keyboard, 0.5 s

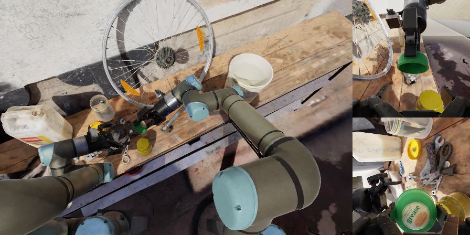R -148 812 363, -75 55 -37, 54 83 13, 70. L -213 824 324, 80 42 43, 48 0 -88, 88. Camera 991, 1 90 44, 100 -1 0

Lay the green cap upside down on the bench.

R> a2 r2 w8 q6 j8 x41 L> a2 r20 w6 i1 q3 l1 x1
